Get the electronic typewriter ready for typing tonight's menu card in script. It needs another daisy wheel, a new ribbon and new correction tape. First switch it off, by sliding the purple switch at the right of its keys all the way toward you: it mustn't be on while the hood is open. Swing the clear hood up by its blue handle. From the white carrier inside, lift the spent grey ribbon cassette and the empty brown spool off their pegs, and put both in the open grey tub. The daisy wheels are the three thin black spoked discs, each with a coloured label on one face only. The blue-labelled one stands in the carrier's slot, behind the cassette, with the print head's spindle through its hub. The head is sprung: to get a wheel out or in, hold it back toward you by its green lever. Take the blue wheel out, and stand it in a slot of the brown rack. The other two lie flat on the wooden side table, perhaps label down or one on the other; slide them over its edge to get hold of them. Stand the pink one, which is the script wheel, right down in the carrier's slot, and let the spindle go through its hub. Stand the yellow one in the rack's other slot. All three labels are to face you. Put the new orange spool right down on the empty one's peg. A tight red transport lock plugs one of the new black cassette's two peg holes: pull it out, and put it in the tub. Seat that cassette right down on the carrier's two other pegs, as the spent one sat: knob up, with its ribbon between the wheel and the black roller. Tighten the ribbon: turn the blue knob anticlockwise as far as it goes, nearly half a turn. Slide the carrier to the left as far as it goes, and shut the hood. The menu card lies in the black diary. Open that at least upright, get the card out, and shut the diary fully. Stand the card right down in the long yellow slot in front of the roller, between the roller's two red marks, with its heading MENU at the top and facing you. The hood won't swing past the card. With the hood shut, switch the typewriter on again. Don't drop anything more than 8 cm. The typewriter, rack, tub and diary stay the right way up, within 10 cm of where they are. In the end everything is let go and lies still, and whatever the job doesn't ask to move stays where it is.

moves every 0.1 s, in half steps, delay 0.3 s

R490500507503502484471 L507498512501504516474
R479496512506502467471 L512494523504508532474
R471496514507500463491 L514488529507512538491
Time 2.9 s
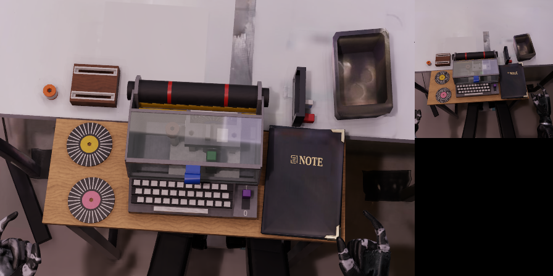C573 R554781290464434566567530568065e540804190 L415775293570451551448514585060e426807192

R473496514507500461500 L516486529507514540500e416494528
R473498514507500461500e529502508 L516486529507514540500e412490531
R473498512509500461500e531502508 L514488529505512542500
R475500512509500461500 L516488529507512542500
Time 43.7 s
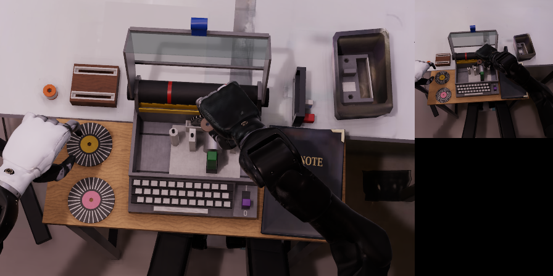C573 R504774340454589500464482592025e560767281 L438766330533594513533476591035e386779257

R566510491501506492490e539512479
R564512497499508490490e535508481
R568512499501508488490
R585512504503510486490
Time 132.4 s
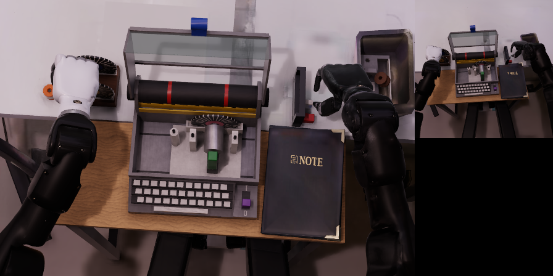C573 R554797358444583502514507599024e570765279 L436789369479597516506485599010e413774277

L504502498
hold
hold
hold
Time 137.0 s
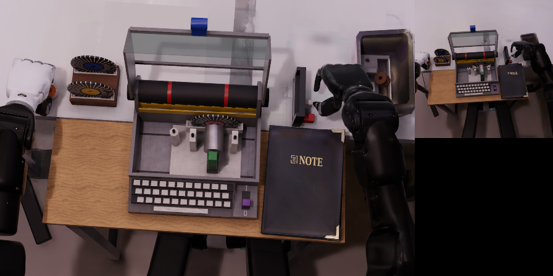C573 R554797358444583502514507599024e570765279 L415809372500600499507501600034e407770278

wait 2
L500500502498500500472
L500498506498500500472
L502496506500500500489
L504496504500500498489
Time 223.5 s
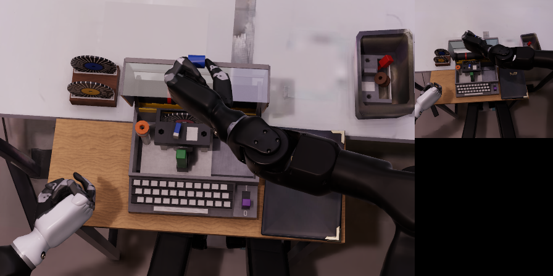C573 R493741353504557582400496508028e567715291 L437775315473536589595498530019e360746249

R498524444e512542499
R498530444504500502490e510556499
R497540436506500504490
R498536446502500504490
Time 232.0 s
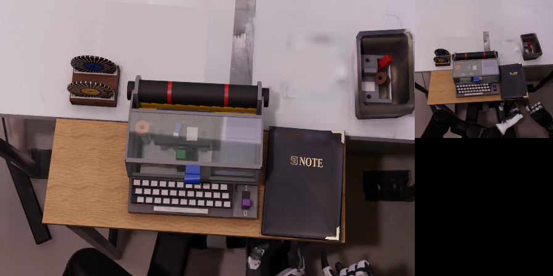C573 R560810281455559567448422534052e603779194 L532805284500510600598519498053e444781272

R516510505499504508500e470524480 L524502498506502504500
R512510501499504508500 L520502499
R510512499497502508500 L516504501
R512508503499502508500 L518504501502500502500
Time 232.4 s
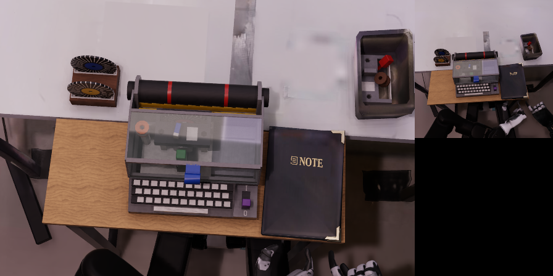C573 R564812282451556567455418536052e601781192 L536807285500506600598522499053e449780272

R512508503498502506500e488510495 L518504501504500504500
R508506503e486510495 L514502497
R506502502 L508500497
hold
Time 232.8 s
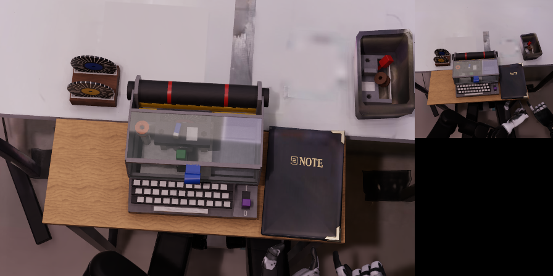C573 R565814282449555566460417537052e598783191 L539808285499504600597523500053e452780271

hold
hold
hold
R499508512 L501502514
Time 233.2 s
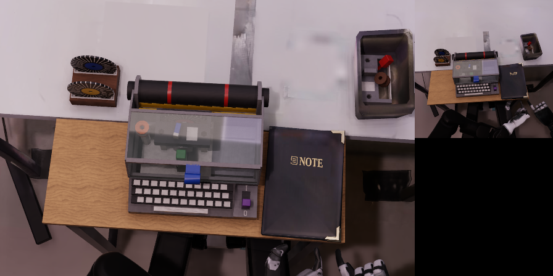C573 R566814282449554567461416538052e597784192 L540808285500503600597523499053e453780271

R496514526 L498504530
R499510538 L499502538
R501502538 L497500536
R500498528 L498498524
R499500520 L498500520
R499504516 L499500520
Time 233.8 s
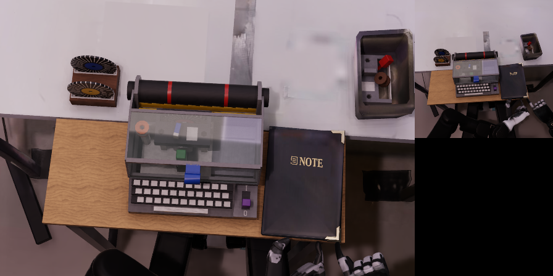C573 R566817287449555567460417538052e596786195 L541808289501503600597524498053e453779272

R501504516 L498500522
R499502512 L497500518
R499506508 L497500512
R498512504 L496500506
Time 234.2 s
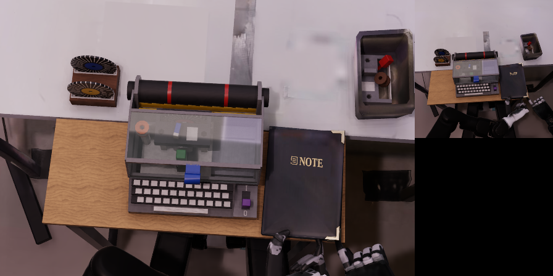C573 R567817290449555567460417538052e596787198 L541808293501503600597524498053e453778273

R498514502 L498500504
R498512502
R498510502e490508499
R500510500e492506497
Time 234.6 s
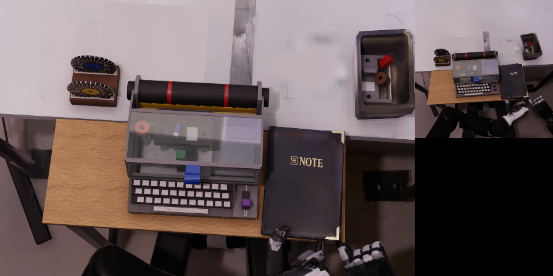C573 R567818291449553568460416536052e595788199 L541808294501503600597524498053e453777273

R500510500
R500510498
R500510498
R500508498
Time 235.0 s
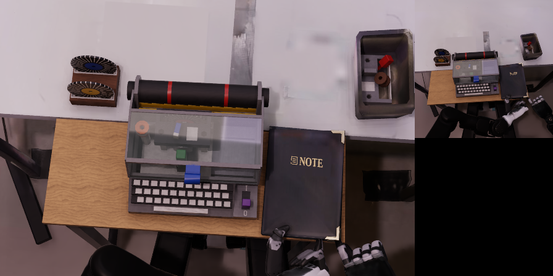C573 R566818292448553568461415536053e594789200 L541808294501503600597524498053e453777274

R500508498
R502508498
R500508500
R500506500
R500506500
R500506500
R500506498
R500508498
R500506500
R500506500
R500510498 L500472498
R500512498 L498444496
R500512498 L494424498
R500512498 L490422499
R500512498 L478424502
R500512498 L468430502e481440542
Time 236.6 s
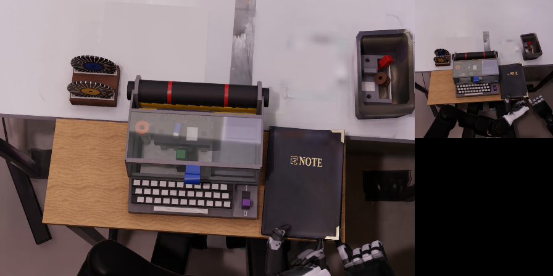C573 R566818292448552568461415536053e594789200 L540801293500505600597525499053e452773277

R500512498 L454442507e473438542
R500512498 L449444510506502498500
R500510498 L441456510
R500512498 L440468508
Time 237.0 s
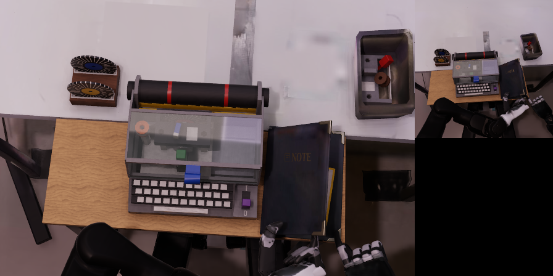C573 R566818292448552568461415536053e594789200 L534789293501505600597524498053e447765283

R500512498 L456480507e471468518
R500510498 L465486509e477470516
R500512498 L468488506
R500512498e492506495 L466492507
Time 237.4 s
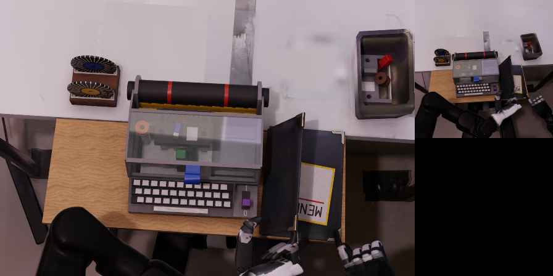C573 R566818292448552568461415536053e593789200 L524783294501505600597522498053e440759287

R500510498e490506495 L472494504
R500512498 L482496503
R500512498 L486498503
R500510498 L484500503
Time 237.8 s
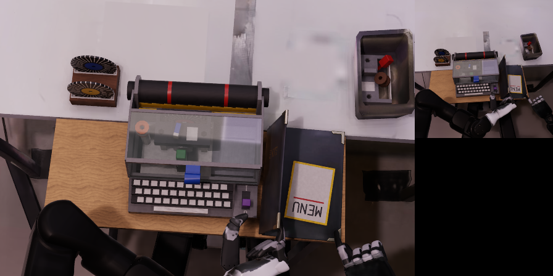C573 R566818292448552568461415535053e593790199 L518781295501504600597523498053e435756289

R500510498 L482500503
R500512498 L482500503e488492503
R500512498 L484500501
R500512498 L488500501
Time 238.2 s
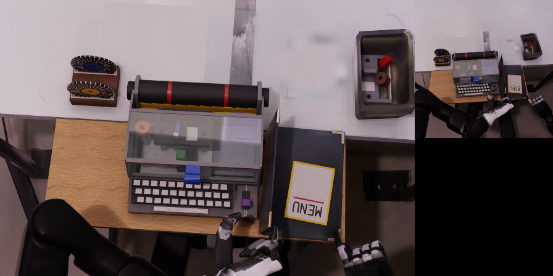C573 R566818292448552568461415535053e592790199 L516781296501504600597523498053e433755290

R500510498 L494500500
R500510498
R500512498
R500512498
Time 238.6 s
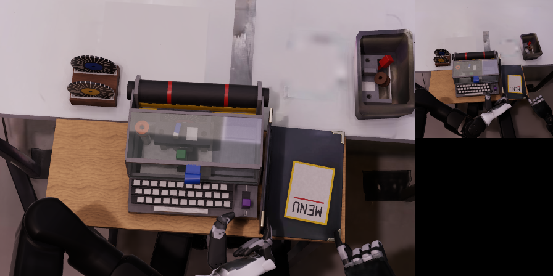C573 R566818292448552568461415535053e592790199 L514781296501504600597523498053e431754290

R500512498
R500510498
R500510498
R500512498
R500512498
R500510498
R500510498
R500512498
R510492497490500499500
R518472497484500499500
R529462508472500500500
R538454519466500501500
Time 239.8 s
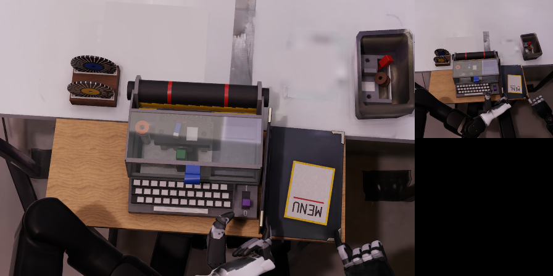C573 R566818292448554567462416538053e594788199 L514781296501504600597523498053e431754290

R535442534468498498500
R523434542470496498500
R510432549472494500500
R502436552472494500500
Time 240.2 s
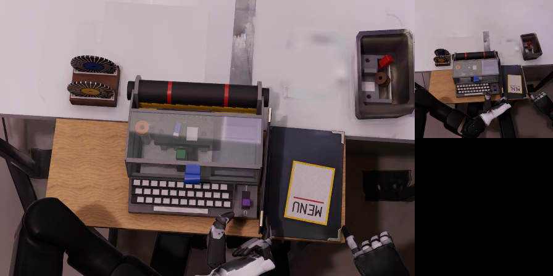C573 R572816294449570549464430562053e602782200 L514781296501503600597523498053e431754290

R492440557472496502500e544448583
R487442563472496502500e535448594
R477448566472496500500
R465448571472496502500
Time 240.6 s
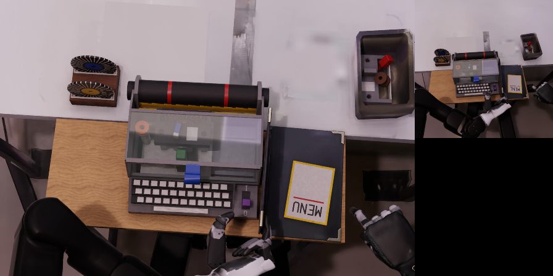C573 R573809302446579527465449579053e610774211 L514781296501503600597523498053e431754290

R453456568472496506500
R451462570472498506500
R449470568473500508500
R448474562475500508500
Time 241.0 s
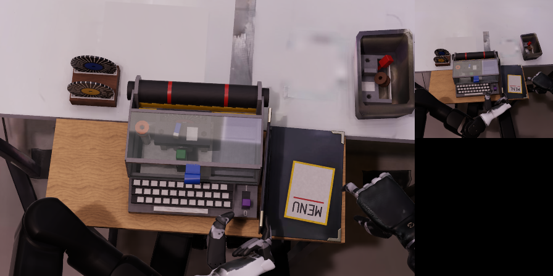C573 R568806311445583503464473589053e611768229 L514781296501503600597523498053e431754290

R459476545486498507500
R465480539488498505500
R468488530484500505500
R468488530486500505500
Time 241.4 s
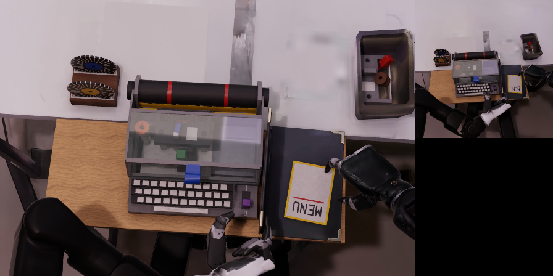C573 R561805320442580485465492593054e606767245 L514781296501503600597523498053e431754290

R472486528490500507500
R478488524490500507500
R479490520490500505500
R479492518490500505500
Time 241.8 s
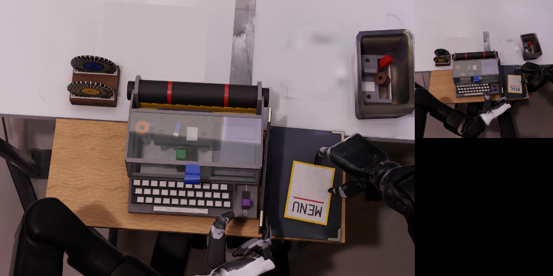C573 R557806323441577475466504594054e602766253 L514781296501503600597523498053e431754290

R479490518490500505500
R479492518490500505500
R483488515494500504500
R487486513e497488514
